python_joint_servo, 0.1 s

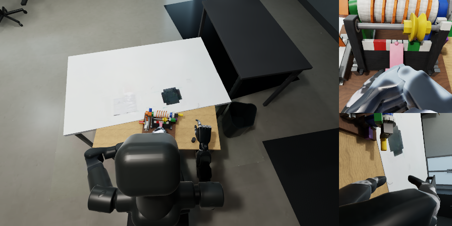R joints 3 -8 0 -30 -71 4 0, 408 -232 165, 84 33 -44, 49 -10 86, 34, tips -23 104 165, -24 158 181, -27 98 112, -46 102 113, -63 103 107. L joints -44 34 -72 -14 115 -1 -8, 422 -9 60, 71 -9 -70, -9 -100 3, 29, tips 47 108 158, 49 162 162, 42 111 103, 62 113 95, 77 117 89. Camera -27 -37 1125, 47 -3 -88, -4 -100 2
right.servo_j([0.058, -0.134, -0.007, -0.523, -1.233, 0.077, 0.004])
right.gripper.move(0.034)
right.move_thumb(-0.023, 0.104, 0.165)
right.move_index(-0.024, 0.158, 0.181)
right.move_middle(-0.027, 0.098, 0.112)
right.move_ring(-0.046, 0.102, 0.113)
right.move_little(-0.063, 0.103, 0.107)
left.servo_j([-0.762, 0.594, -1.253, -0.252, 2.002, -0.020, -0.139])
left.gripper.move(0.029)
left.move_thumb(0.047, 0.108, 0.158)
left.move_index(0.049, 0.162, 0.162)
left.move_middle(0.042, 0.111, 0.103)
left.move_ring(0.062, 0.113, 0.095)
left.move_little(0.077, 0.117, 0.089)

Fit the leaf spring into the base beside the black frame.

right.gripper.move(0.039)
right.move_index(-0.024, 0.157, 0.181)
left.servo_j([-0.782, 0.607, -1.258, -0.264, 1.984, -0.042, -0.132])
left.gripper.move(0.000)
left.move_thumb(0.047, 0.108, 0.159)
left.move_index(0.049, 0.161, 0.162)
